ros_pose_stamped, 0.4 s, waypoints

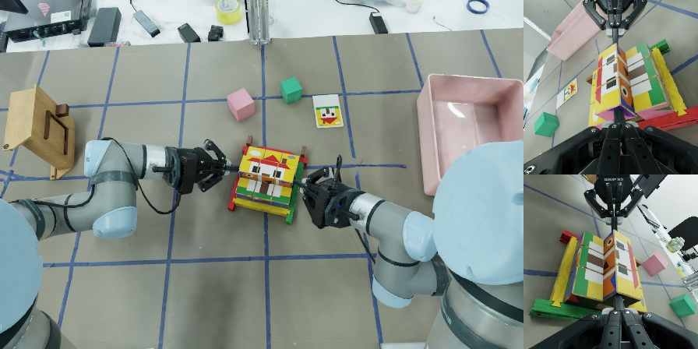R 476 -87 79, 58 64 -51, 77 -23 59, 0. L 522 70 81, 14 -85 -51, -77 23 -60, 1. Camera 177 -20 801, 41 3 -91, -2 -100 -4
right_pose: {position: {x: 0.4762, y: -0.0867, z: 0.0791}, orientation: {x: -0.609, y: -0.619, z: -0.495, w: 0.019}}
right_gripper: {position: 0.0000}
left_pose: {position: {x: 0.5225, y: 0.0705, z: 0.0812}, orientation: {x: 0.407, y: -0.769, z: 0.468, w: 0.154}}
left_gripper: {position: 0.0005}

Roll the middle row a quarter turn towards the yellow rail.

right_pose: {position: {x: 0.4763, y: -0.0849, z: 0.0653}, orientation: {x: -0.601, y: -0.615, z: -0.510, w: 0.024}}
left_pose: {position: {x: 0.5194, y: 0.0674, z: 0.0689}, orientation: {x: 0.407, y: -0.775, z: 0.461, w: 0.146}}
left_gripper: {position: 0.0004}
